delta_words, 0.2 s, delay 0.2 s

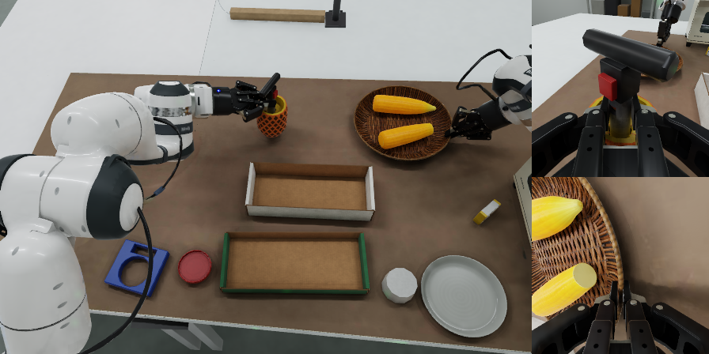R 462 913 683, -52 83 19, 78 56 -30, 8. L -38 804 738, 94 28 22, 23 -2 -97, 25. Camera 949, -5 85 52, 100 6 0

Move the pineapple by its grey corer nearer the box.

R right 0 tipaway 0 close 8 L right 55 up 12 near 20 tipaway 1 ccw 3 tipright 1 close 25
